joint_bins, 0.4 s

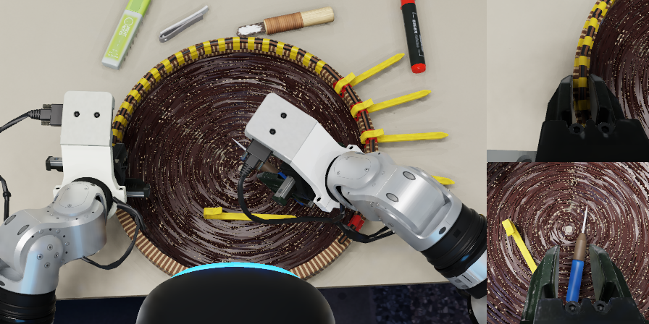R joints -46 -40 36 -17 48 63 10, 304 -24 58, 38 59 -71, 85 -53 1, 27. L joints -21 29 1 -22 -69 70 45, 329 162 46, 74 -2 -67, -2 -100 0, 14. Camera -2 0 864, 36 1 -93, 1 -100 -1

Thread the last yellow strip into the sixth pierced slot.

108 110 160 130 107 100 185 87 128 128 128 128 128 128 128 0
